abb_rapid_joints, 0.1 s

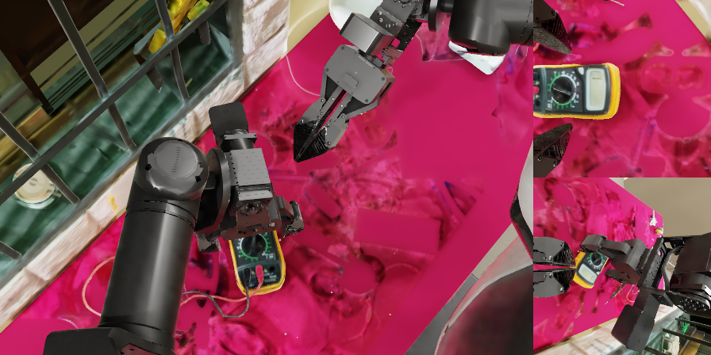R joints -10 -42 28 -111 -10 20 63, 357 -58 123, 0 82 -57, 100 0 0, 0. L joints -56 22 -77 -76 131 70 72, 342 65 16, -6 4 -100, -58 -82 1, 92. Camera 170 220 978, 22 -24 -94, -74 -67 0
T_ROB_R: MoveAbsJ [-10.5,-42.5,27.9,-110.9,-9.9,20.4,63.0], vmax, fine, tool0;
T_ROB_R: g_MoveTo 0.0;
T_ROB_L: MoveAbsJ [-56.4,22.3,-77.1,-76.1,130.8,69.6,71.8], vmax, fine, tool0;
T_ROB_L: g_MoveTo 92.4;

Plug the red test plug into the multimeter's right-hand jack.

T_ROB_L: g_MoveTo 92.3;
